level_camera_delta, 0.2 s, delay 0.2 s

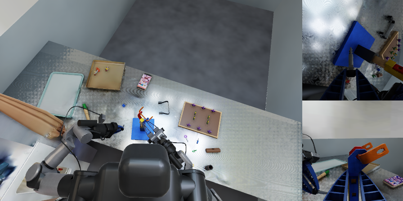R -17 981 313, -65 -23 72, 74 0 67, 18. L -175 1066 298, 63 73 26, 59 -66 46, 17. Camera 1193, 2 90 43, 100 -2 0

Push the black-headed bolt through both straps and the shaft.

R500500500500500500482 L510483527458457472483
